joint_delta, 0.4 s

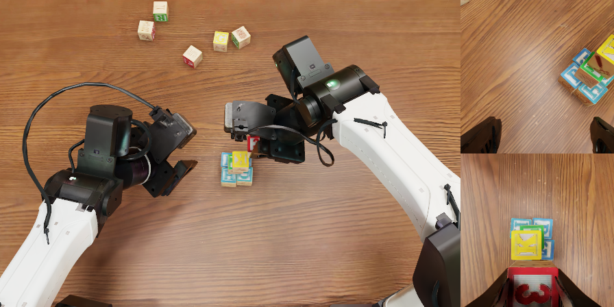R joints 26 98 77 -57 -26 -60, 295 -26 140, 0 48 -88, 100 -2 -1, 29. L joints -13 71 40 -21 24 27, 291 107 125, 44 -53 -72, -75 -66 2, 58. Camera 33 25 893, 31 -1 -95, -2 -100 0

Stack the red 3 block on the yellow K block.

R525494476539495513489 L538421443506370349501
